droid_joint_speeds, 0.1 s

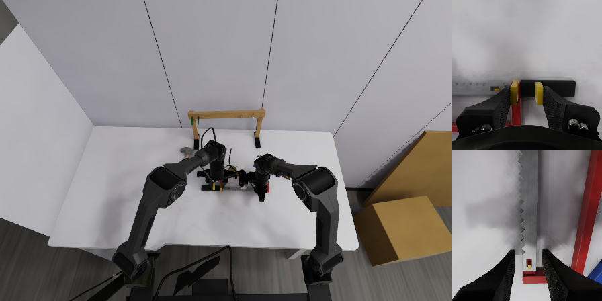R joints 28 116 -66 -3 42 -57, 309 -139 19, 0 -1 -100, 100 -5 0, 33. L joints -38 132 -98 -6 68 -31, 322 39 37, -20 1 -98, 5 100 0, 41. Camera -120 3 1015, 53 0 -85, -1 -100 -1

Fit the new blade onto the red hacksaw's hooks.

[0.01, -0.07, -0.03, -0.01, 0.11, -0.02, 0.65, 0.04, 0.01, -0.11, -0.04, 0.13, 0.00, 0.60]
